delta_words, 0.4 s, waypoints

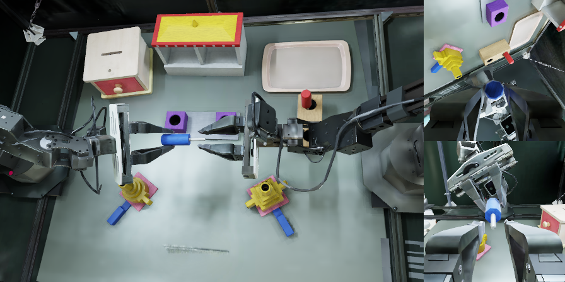R -137 643 246, -100 0 7, 7 2 100, 22. L -206 641 249, 77 58 28, 5 -49 87, 23. Camera 854, -17 92 35, 98 18 0

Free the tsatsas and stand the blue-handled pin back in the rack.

R right 42 down 1 near 3 tipaway 0 open 1 L left 31 up 2 near 2 tipnear 10 ccw 6 tipright 1 close 13
